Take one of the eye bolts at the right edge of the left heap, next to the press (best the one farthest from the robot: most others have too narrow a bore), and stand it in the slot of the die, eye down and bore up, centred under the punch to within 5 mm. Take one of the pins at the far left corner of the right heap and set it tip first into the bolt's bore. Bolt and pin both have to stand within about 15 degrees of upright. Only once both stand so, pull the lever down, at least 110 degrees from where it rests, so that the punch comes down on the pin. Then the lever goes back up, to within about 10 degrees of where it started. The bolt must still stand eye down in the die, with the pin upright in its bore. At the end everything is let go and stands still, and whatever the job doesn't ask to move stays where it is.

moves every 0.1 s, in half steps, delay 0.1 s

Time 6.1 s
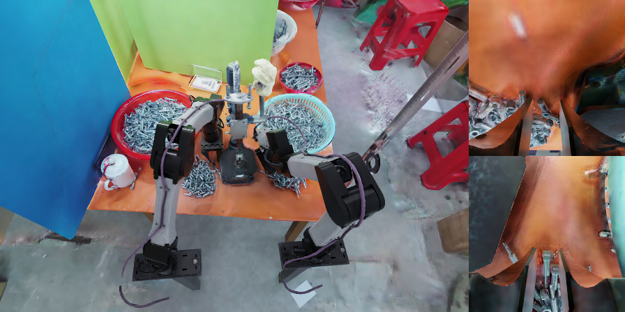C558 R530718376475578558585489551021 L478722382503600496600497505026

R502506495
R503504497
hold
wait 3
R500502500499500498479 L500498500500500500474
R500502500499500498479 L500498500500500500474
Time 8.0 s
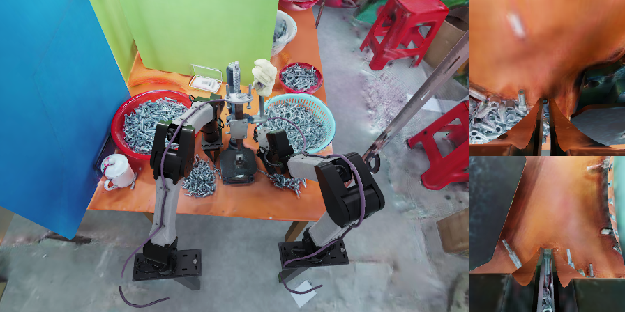C558 R530719375476578557585489551007 L478721382504600496600497505004

R502476499 L506438493504516490500
R502466495 L508424493514532477500
R503458492 L508410493525546466500
R507452484 L502404478535558458498
R505448481504500505495 L498412473543564452498
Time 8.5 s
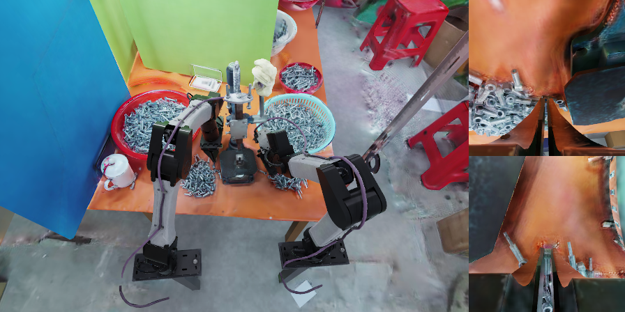C558 R531718373476580556585489552007 L479715378512599495599487490003

R507454465502500506495 L505430481553560449498
R511466446499500507495 L517440493559554444498
R514482423493498509495 L532448511565542437498
R514492410489498511495 L545448525571532430498
R509496410490498513495 L547446531574526427498
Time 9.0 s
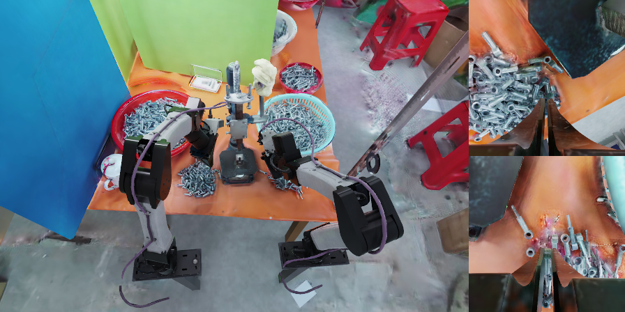C558 R534711366476578557586490551007 L478708369542591507584464459003

R504498414490498513495 L548440534577522428498
R502504424490496513495 L548430545582526430498
R498510432492496512495 L550422555586530435498
R497516443491496510495 L554412565591536442498
R495518450493496509495 L555406566594540445498
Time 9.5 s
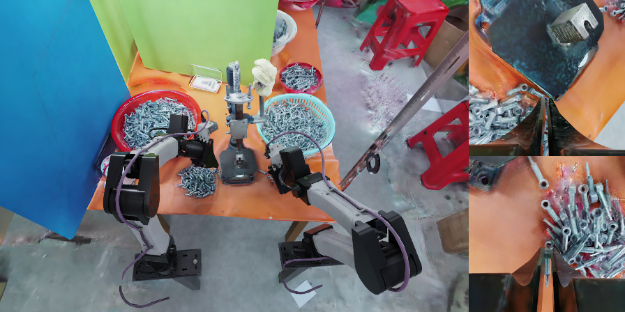C558 R537713353473579555586494550006 L484706370574562526562452438001

R493516462495496509495 L552402555596544450500
R492516469499496509495 L547408542595546453500
R488510477499496509495 L538422519591548459500
R500500500500500500495 L500500500500500500500
R500500500500500500495 L500500500500500500500
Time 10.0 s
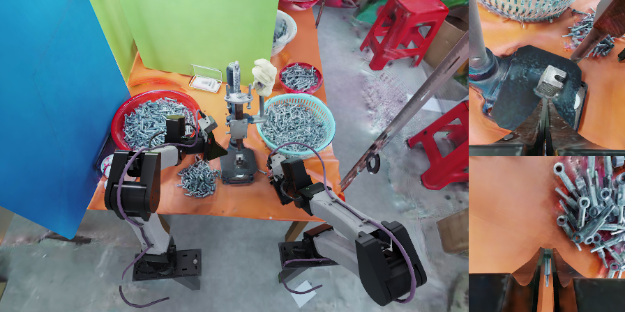C558 R538718346474581552586496550006 L493697377592528527535471411000

L496498501497496503500
R495492504 L501484508508500499500
R496492506 L501484508508500499500
R496492506 L487492516524490512520
R496492506 L473500524541480527520
R496492506 L458508513552470539516
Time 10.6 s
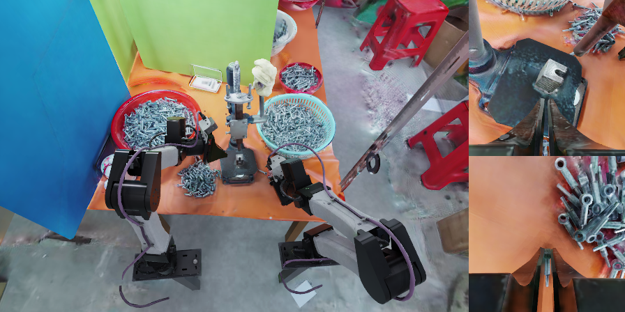C558 R539719345474582550586496550006 L491701376590533528539469413011

R498492505 L448498504564466546500
R496492506 L442494495555462547500
R497492503 L440498490541458544500
R495492504 L449508490516450539500
R497492503 L457514489497444531500
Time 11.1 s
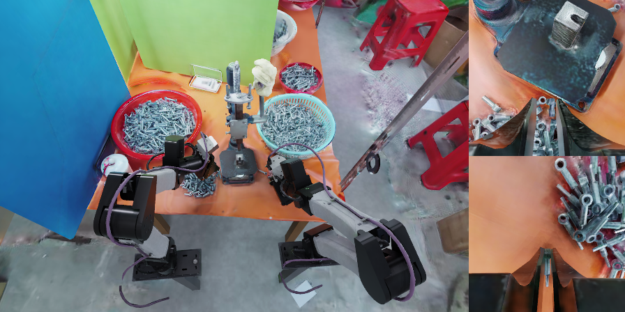C558 R539719345474582551586496550006 L482709369572549550559494420019

R499496503 L468510491488440524500
L472512483480438519500
L481500486486450512500
L491490488495462509500
L491482499501472504500
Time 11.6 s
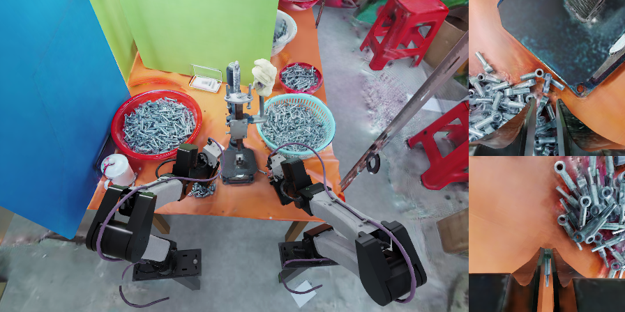C558 R538718345474582551586496550006 L480714363549565558578497437019

L491478506507480501500
L489476511508484499500
L494474511510490498500
L496472512512492497500
L499470513514492497500
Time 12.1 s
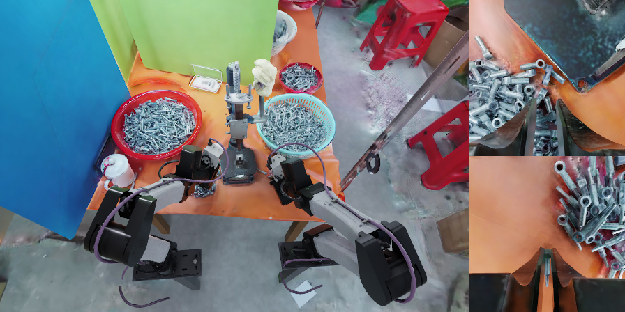C558 R538718345474582551586496550006 L479715362543568559582498443019

L500476511511494496500
L501486508507496497500
L500494506
L501492508
L503492507
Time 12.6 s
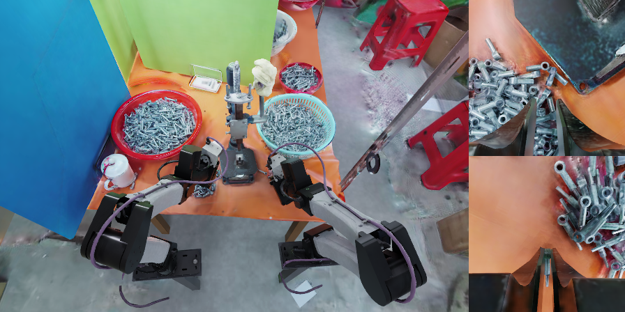C558 R538718345474582551586496550006 L479712363541566563584499446019

L502494506
L501494504
hold
hold
hold
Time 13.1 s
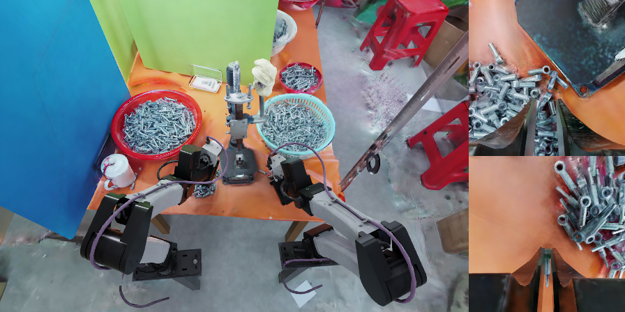C558 R538718345474582551586496550006 L479711364542564564584499446019

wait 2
L500502500497510499492
L501504502496518495492
L503506503493530492495
L506508504489542489500
L510508504486550486500
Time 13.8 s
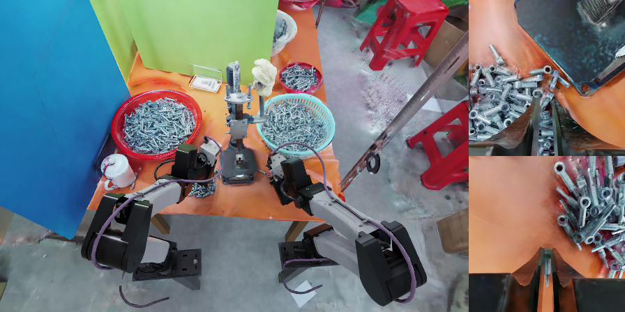C558 R538718346473581552586496550006 L478712364546564562581497442012

L514508498485556484500
L518510491484556487500
L519514484482554488500
L523518482484546491500
L522522480483538494500
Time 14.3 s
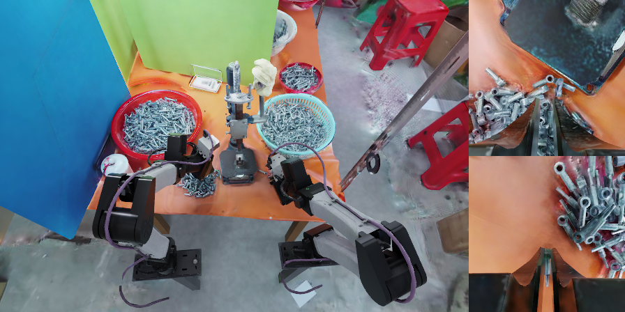C558 R538718346473581552586496550006 L478712368563563545564490424012

L520524481484530498500
L519522484485526500500
L515518483487520499500
L513516484487518499500
L515518483485516500500
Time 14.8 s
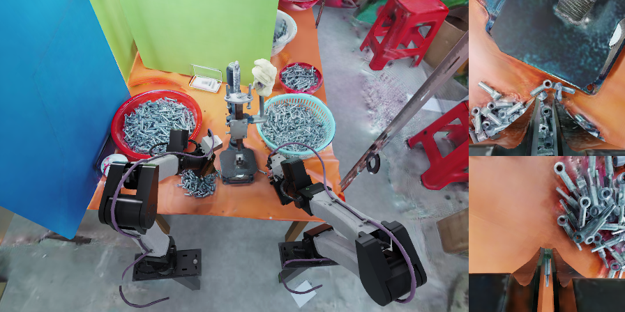C558 R538718346473581552586496550006 L480714369567565536554489417012

L515516483486514497500
L514514481486512497500
L511512480486510497500
L511512480488510496500
L510512483488510496500
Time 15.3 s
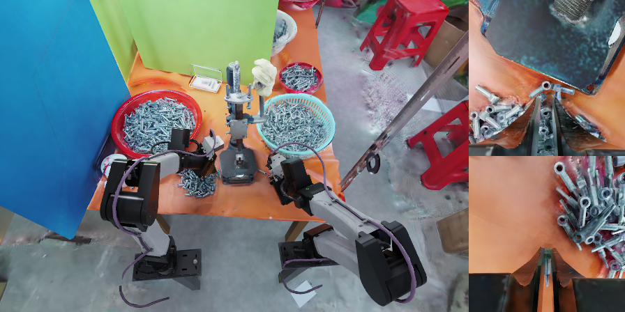C558 R538718346473581552586496550006 L481715369568566533552489415012

L510510483488508496500
L509510484488506496500
L506504487492504497500
L503504492495504498500
L500502496
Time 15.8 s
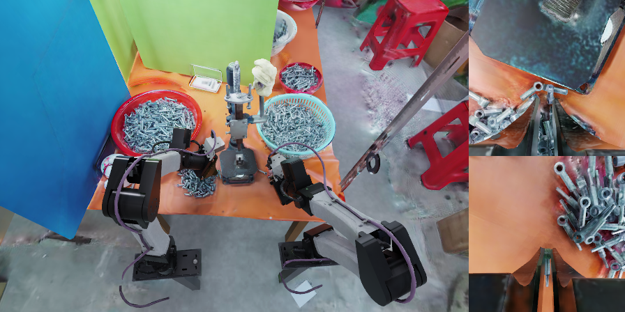C558 R538718346473581552586496550006 L482716367570566528549485414012

hold
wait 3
L501500502
L503502503499498503500
L506504504498498505500
L509506505496498506500
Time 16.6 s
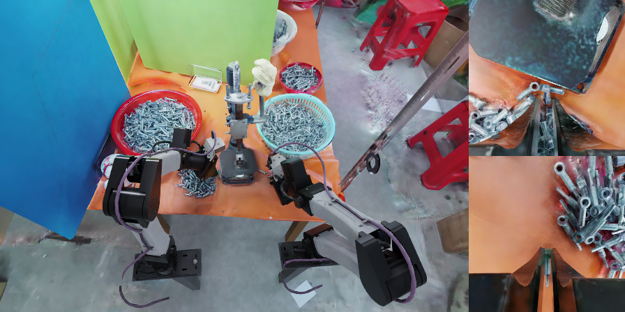C558 R538718346473581552586496550006 L482716367570566526548483414012

L509510507495498509500
L505512507494494511500
L500514506494492511500
L497512503494492511500
L495512504495492509500
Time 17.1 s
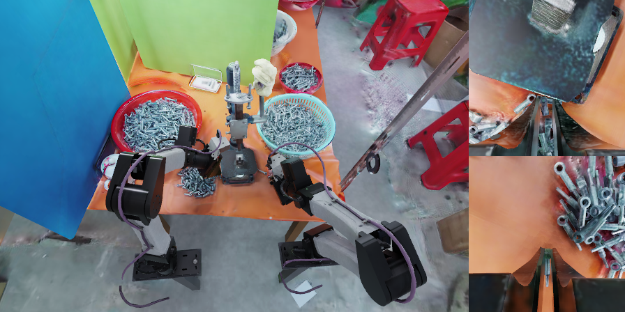C558 R538718346473581552586496550006 L485717367570568524546484413012

L494508502496492506500
L494508502496492506500
L494506502496492506500
L494506502496492506500
L494506502498494505500
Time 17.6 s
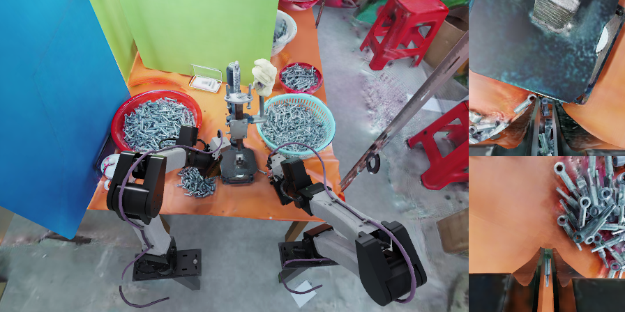C558 R538718346473581552586496550006 L485718367568569524547483413012

L495504504
L497502503
hold
hold
hold
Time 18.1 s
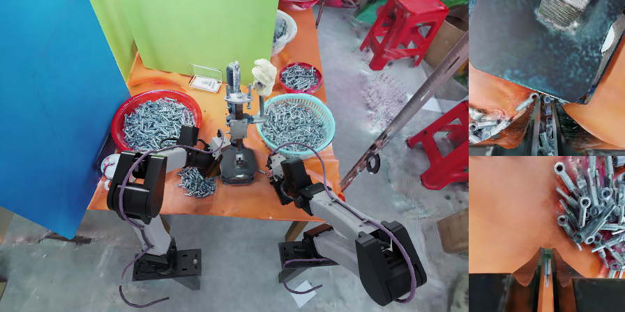C558 R538718346473581552586496550006 L485718368566571525549483415012

hold
L498500501500500500488
L498500501500500500488
L500500500500500500495
L500500500500500500495
L500500500500500500495
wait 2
L501492504502502495495
L505486507505504491495
L503478507509504486495
L502470506513504478495
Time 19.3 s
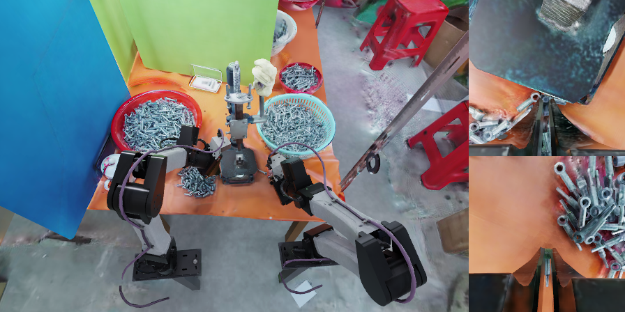C558 R538718346473581552586496550006 L484718368566571525549483415005

L499462507515500472495
L498456505520500470495
L500444506524496469495
L502428514527490465495
L500420522530480467495
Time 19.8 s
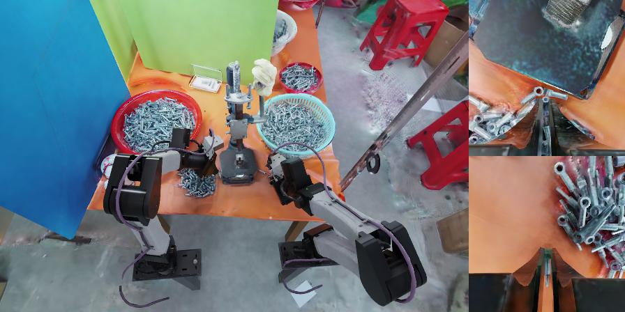C558 R538718346473581552586496550006 L482715368572562530551481416005

L500420522530474468495
L497420520529460471495
L493418525531450475495
L483420526533430480495
L474420532535416484495
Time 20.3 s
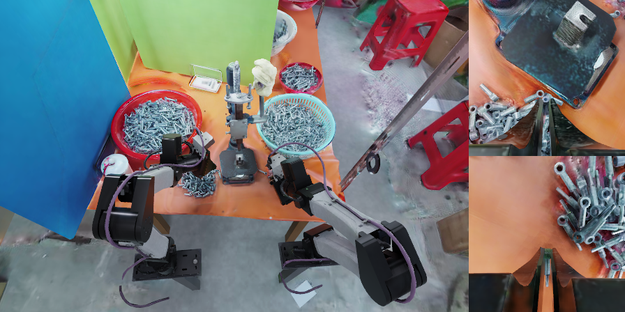C558 R538718346473581552586496550006 L480706369569548555569482430005

L484416524542410485495
L486410523548404485495
L506404519553410483495
L517400517555416482495
L532406520555430482495
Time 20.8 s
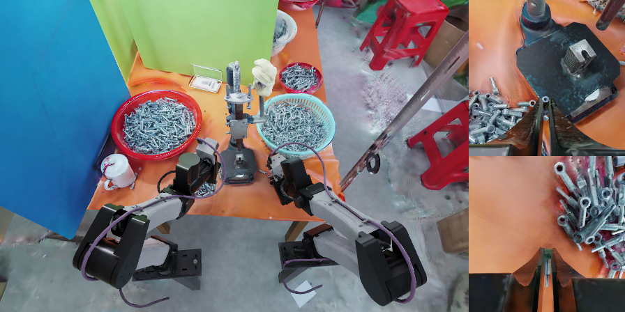C558 R538718346473581552586496550006 L487699367543536583590490457005

L540416519553440481495
L533450523542452487495
L533460528539462489495
L522458534536470488495
L517464532532476487495
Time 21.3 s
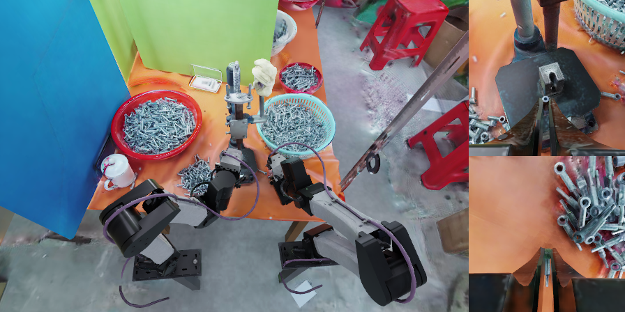C558 R538718346473581552586496550006 L499699367524522595597500476005

L510464526526482490495
L509466522522486489495
L504460516519490488495
L500460511517492489495
L497460508515494490495
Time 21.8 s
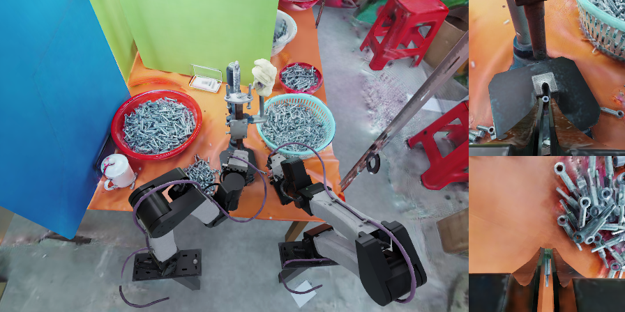C558 R538718346473581552586496550006 L502701370517516597598502482005

L499464507514496492495
L499466507512496493495
L498466505512496493495
L500470504510496492495
L500474504510498492495
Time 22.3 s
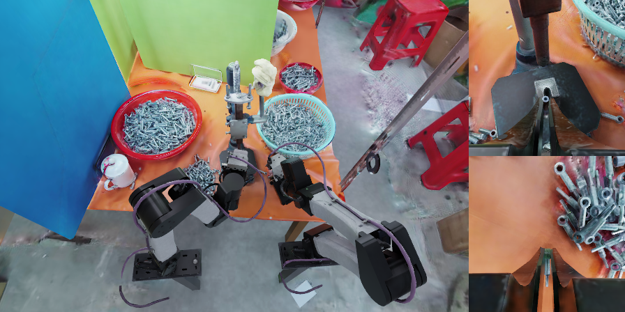C558 R538718346473581552586496550006 L502699370516513598599501484005

L501480502507498495495
L501486502
L500494500
hold
hold
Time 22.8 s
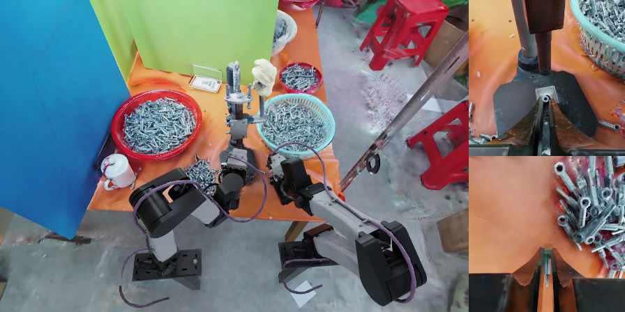C558 R538718346473581552586496550006 L502697371515510598599499485005

hold
L502498506503500501495
R500502500 L503500512503498503495
R500502500501500502495 L503500518507498506495
R500504500 L500508522506496509495
R500504500 L497516520504496509495
R502506499503500503495 L499516518501498508495
R502506499 L497516519500498506495
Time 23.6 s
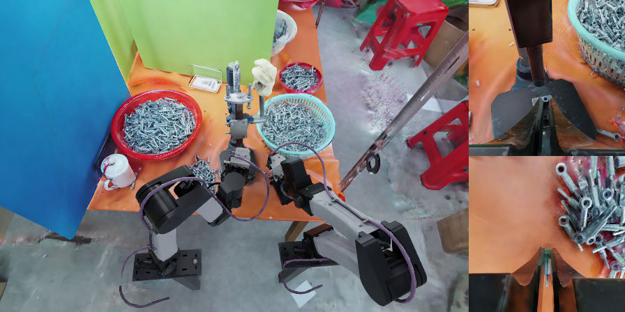C558 R538718346473581552586497551006 L504695373515506599599502485005

R504508499503500503495 L495516519
R505514496 L494520517
R508518493 L496520512
R507518491 L497518508
R507518491 L498518505
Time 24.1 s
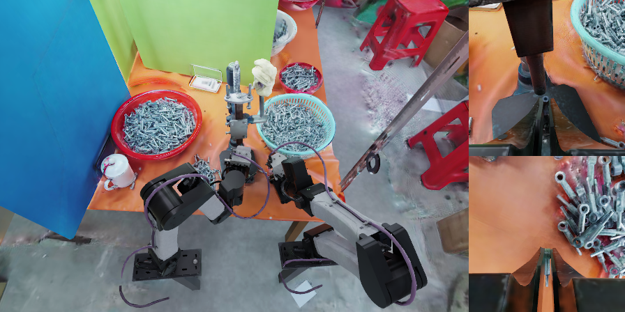C558 R537717347471579554586497551006 L503695375513505599599503487005

R507516491 L498518505
R507516491 L498518505
R505514491 L498516505
R503506497 L501508504
L503502501
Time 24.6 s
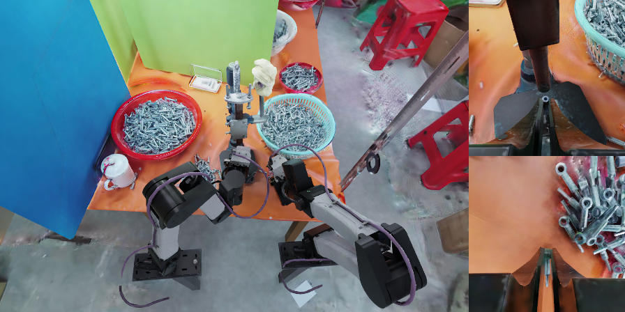C558 R538719345471580553586498551006 L502697376512506599599504488005

L504500500
hold
hold
hold
hold
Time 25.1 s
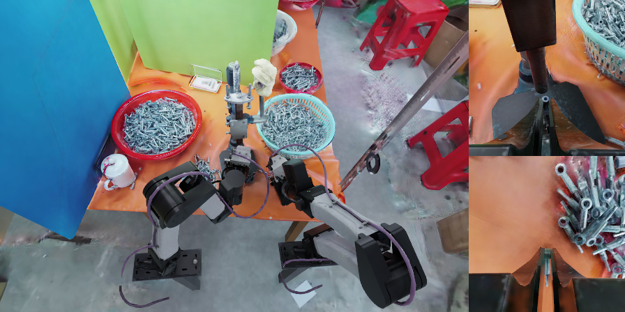C558 R538719346471580553586497551006 L503697376513506599599504486005

hold
R502502499498500501519 L497504499
R502502499498502501519 L497508499497500503495
R503500492496500500515 L497512497
R505500485492500497500 L497516497495500504495
R507498480481500490500 L497518497494500507495
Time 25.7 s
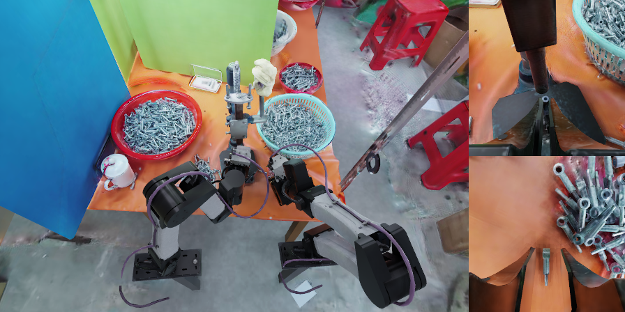C558 R538719346471580553586497550024 L503698376513506599599504486005

R508496477472502485500 L496520495492500507495
R508492482461502479500 L496520495492500507495
R509494486455504475500 L496518495494500507495
R511498480451504470500 L499516496493500505495
R515502472449504469500 L499514496494500502495
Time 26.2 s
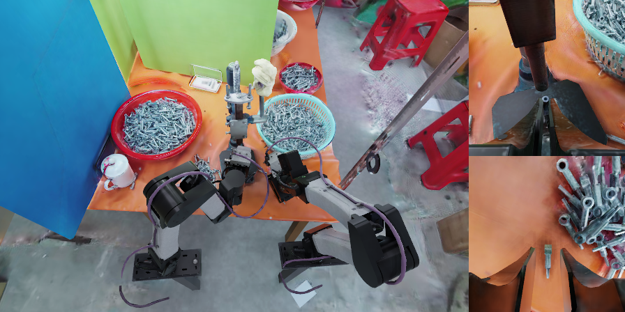C558 R538718346477589539586500551024 L503698376513507599599505486005

R518500469448504467500 L500516496494500500495
R521498468447506465500 L500514496493500499495
R521496468446504463500 L503514497494500496495
R523494465446504461500 L505512496495500493495
R517496474454502467500 L505508496494502491495
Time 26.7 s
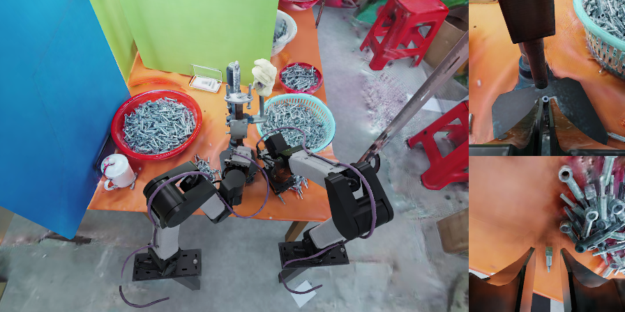C558 R537718347490599513586502551024 L503699376513508599599505486005

R514496481463502472500 L505510496494502491495
R515494479473502476500 L505510496495502493495
R517492474479502480500 L503510497496500495495
R520490470484502483500 L501508497
R519490471485502484500 L501508497
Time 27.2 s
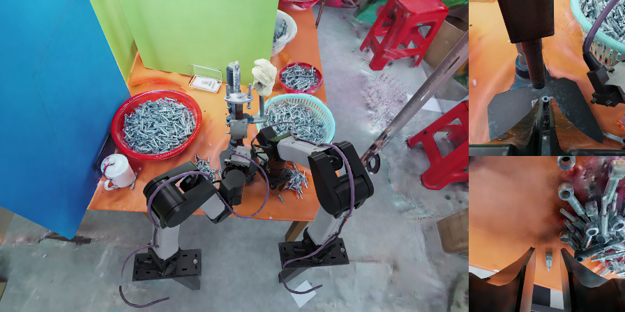C558 R536719348498600500586502551024 L503699376514508599599503485005

R517492474487502484500 L501508497
R518492475488502486500 L501506497
R516492476488502487500 L501504497
R515494479489502489500 L501504497
R510496483491500493500 L501504497
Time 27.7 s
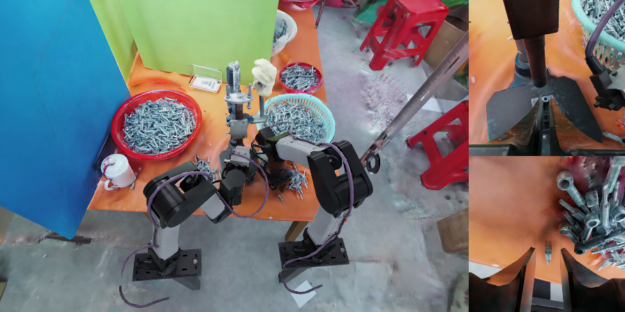C558 R537718347502600498586500550024 L503700376514509599599501486005

R506498489494500496500
R503500492
hold
hold
hold
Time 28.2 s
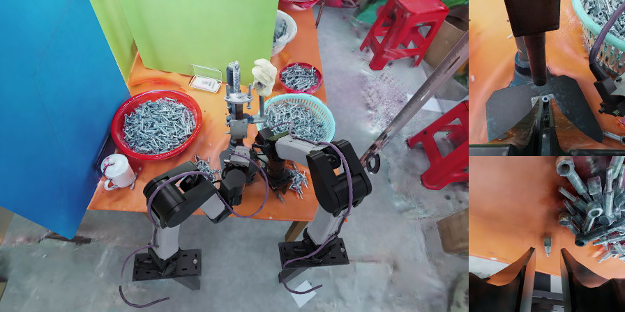C558 R539717345505600494586499550024 L503700376514510599599501486005

R500506500 L498502501503500501495
R499510498 L500502500506498500495
R499514498501498502500 L501502502507498497495
R500520496 L500494504511500496495
R501522497 L499494503508500499495
R499522498 L499494503506500500495
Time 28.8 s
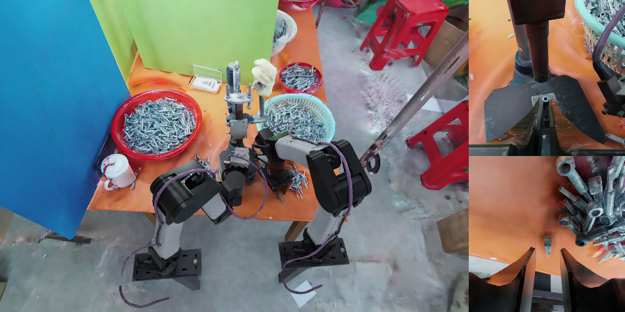C558 R539718344505600494586499550024 L503702376513508599599500487005

R499518503 L500496500
R497516503 L500496500
R497516503 L500496500
R497514503 L500496500
R497514503 L500496500
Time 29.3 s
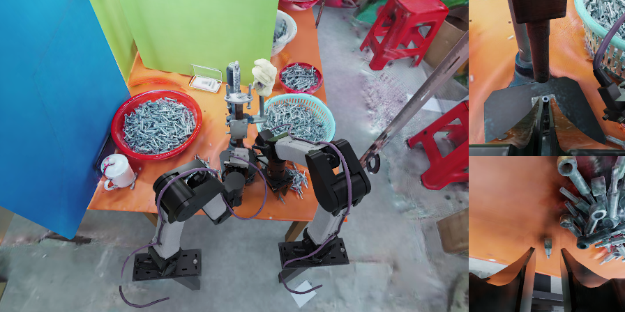C558 R539719344505600493586499550024 L503702376512506599599499488005

R497512503 L500496500
R497508503 L500496500
R497504503 L500496500
L500496500
L500496500
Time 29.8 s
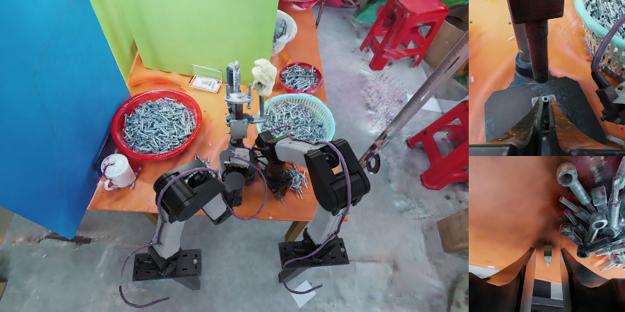C558 R539720345504600495586499550024 L503702376513506599599500487005

hold
hold
hold
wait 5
R501500497500498500476 L499498498502502499517
R501500497500498500476 L499498498502502499517
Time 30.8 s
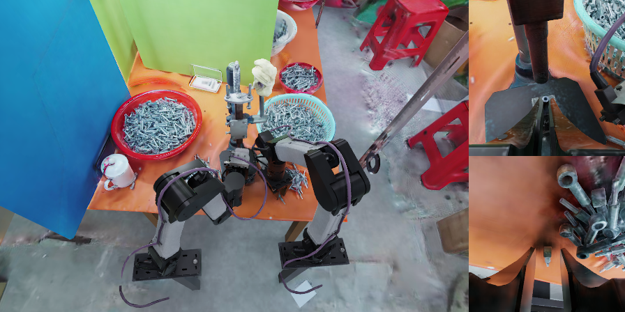C558 R539720345504600495586499551017 L503701376513506599599500487006

R501498497500500500490 L500500500500500500514
R500498500500500500495 L497506499
R499498498500500500495 L497508499
R499498498500500500495 L496508500
L496508500
L496508500
L497508499
R497492503506500504495 L499506498494502502500
R495486509512502508495 L502506495492502501500
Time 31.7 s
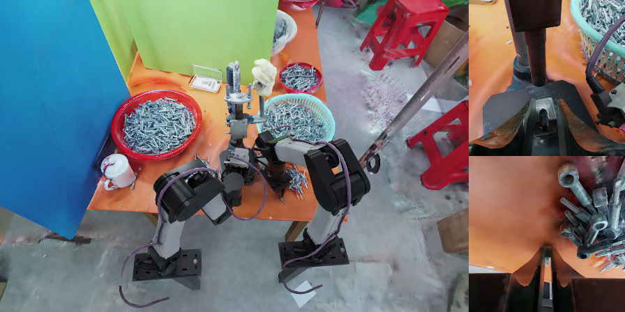C558 R539721345504600495586499551006 L504700376514504599599499486021

R487476520525504518495 L506494489491512499500
R474466536537508528495 L510480483493522499500
R460456555551516540495 L509472475492540497500
R450452568558520548495 L510468472494552496500
R447444577563526555495 L504470468494568496500
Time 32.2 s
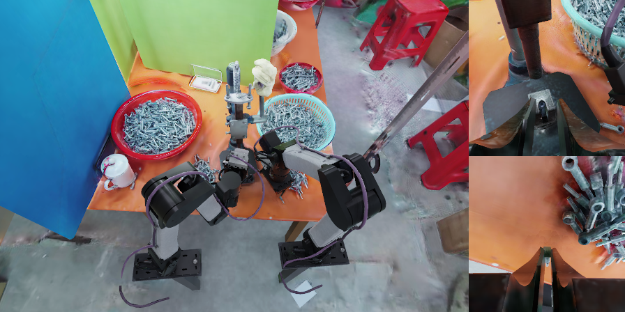C558 R537717345494599510587500550006 L503700374524509597597501476021

R447434584564528558495 L507474463497584497500
R448420601573530559495 L498484462497594499500
R449408613581530558495 L497490460500602500500
R448406618585534556495 L502492462501604502500
R448400622589536555495 L505492464504604499500
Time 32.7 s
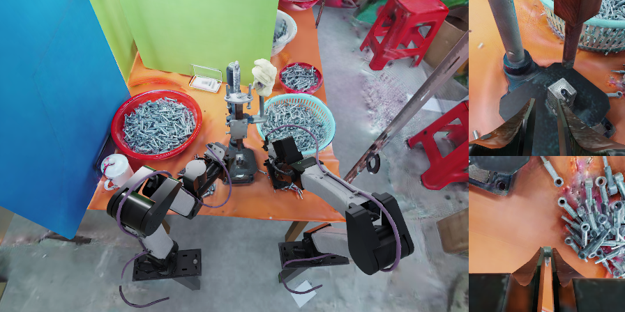C558 R532710353473584546592509538006 L494698373559513579580498440021

R449392615589538555495 L515484472507596497500
R451376608590538557495 L515486483507586495500
R456360600591538560495 L516492481505570496500
R462346593592538562495 L512494482503554497500
R464348592584538559495 L511498480501536497500
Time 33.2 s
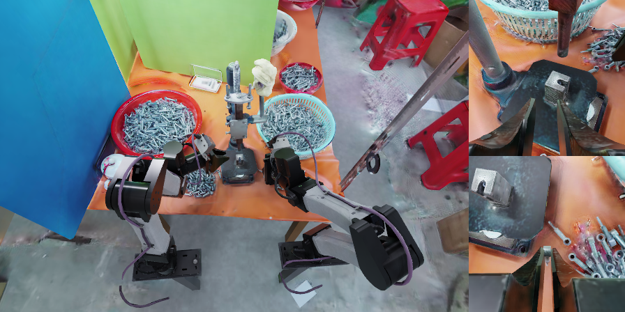C558 R524703365468549581595519526006 L493697374589510544544499410021

R463356590579538557495 L509498486499522498500
R463384584565536549495 L506498489499514498500
R464406571557532546495 L503498497499508498500
R470430553545526538495 L502498499500506500500
R471448540534520532495
